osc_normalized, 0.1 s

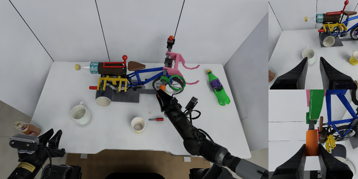R 290 -97 300, 86 51 0, 0 0 -100, 24. L 127 292 292, 87 -10 -49, -11 -99 1, 25. Camera 1 -6 850, 49 2 -87, 3 -100 -1

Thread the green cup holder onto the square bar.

[0.016, -0.004, -0.003, 0.000, 0.000, 0.000, 0.81, 0.000, 0.000, 0.000, 0.000, 0.000, 0.000, 0.49]
